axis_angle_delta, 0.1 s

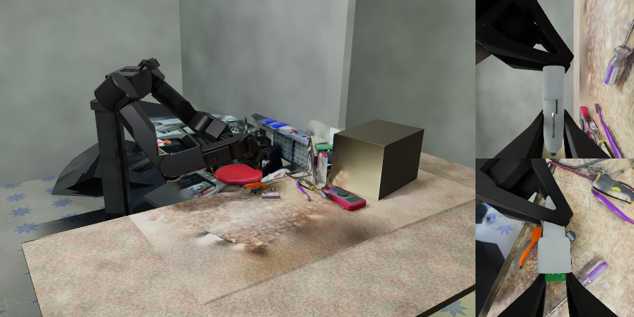R 554 -89 116, 32 44 -84, 86 -51 6, 21. L 588 -35 122, 35 -93 5, 6 -3 -100, 18. Camera 642 -1830 793, -9 93 -34, 100 10 0

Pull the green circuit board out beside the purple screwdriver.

right gripper: 0.0
left gripper: 1.2
